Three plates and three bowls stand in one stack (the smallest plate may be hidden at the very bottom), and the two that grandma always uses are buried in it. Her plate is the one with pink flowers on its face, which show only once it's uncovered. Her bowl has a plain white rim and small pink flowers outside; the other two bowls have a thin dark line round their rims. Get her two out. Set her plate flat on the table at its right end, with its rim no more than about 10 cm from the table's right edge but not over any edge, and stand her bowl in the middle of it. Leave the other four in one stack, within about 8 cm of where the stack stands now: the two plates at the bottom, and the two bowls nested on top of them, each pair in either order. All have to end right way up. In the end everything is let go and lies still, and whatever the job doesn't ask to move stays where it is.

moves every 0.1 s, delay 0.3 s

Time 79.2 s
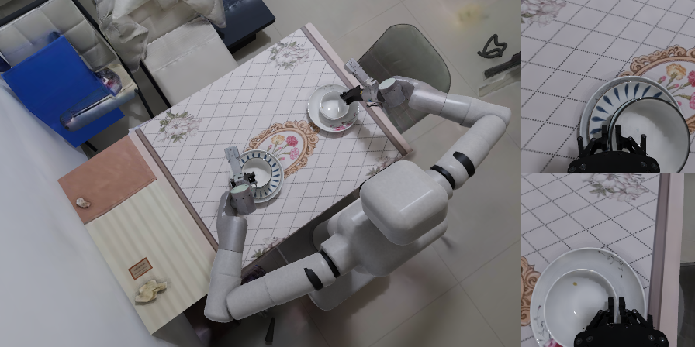C578 R582860407456583533569509571024e682788355 L483856327494588548595490529030e474787219

R501500502
R501500502
R502496502 L499496498
R502492503 L499490499
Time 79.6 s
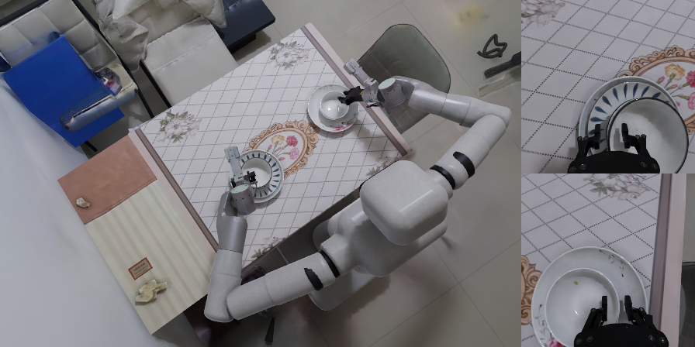C578 R582860407455584532569509572027e682787355 L484857327495588548595489529034e474787218

R503480505501501500540 L495476499
R504471506501500501540 L493466499
R509463512501500501530 L483457498501500502537
R515461516501500500511 L477454496501500502537
R514463517 L474457496501499502524
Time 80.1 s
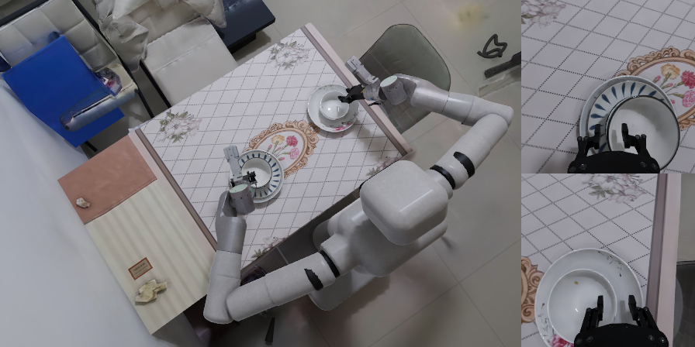C578 R583854408455583532569510571059e683784356 L483849326496588547595488529034e474784217

R513468515 L476462497500499502506
R509478510 L483474498
R506485508 L489482500
R503493504 L495492499
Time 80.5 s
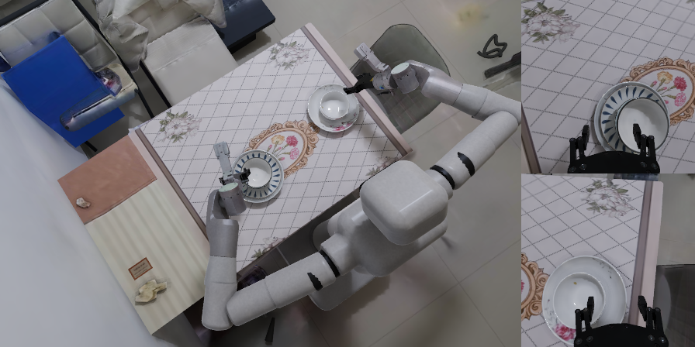C578 R588841413455583532569510572069e686776355 L475833324496588547595489529069e473779215

R501497503 L497497500e500494498
L498499499e500494498
L498499499
hold
